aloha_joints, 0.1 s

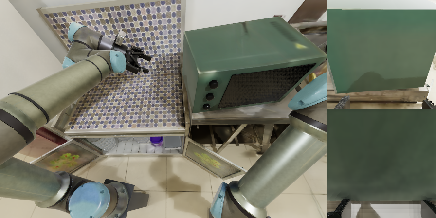R joints 59 -46 53 -67 -65 37, 680 -423 175, -17 60 -78, 96 28 0, 88. L joints 88 -84 101 -124 -146 -109, 555 199 369, 12 -84 -53, -99 -15 1, 88. Camera 71 1 752, 54 19 -82, 19 -98 -9
[1.534, -1.467, 1.756, -2.157, -2.556, -1.902, 1.00, 1.034, -0.810, 0.929, -1.167, -1.141, 0.645, 1.00]

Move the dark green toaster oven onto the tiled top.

[1.534, -1.467, 1.756, -2.157, -2.556, -1.902, 1.00, 1.043, -0.852, 1.002, -1.198, -1.123, 0.663, 1.00]
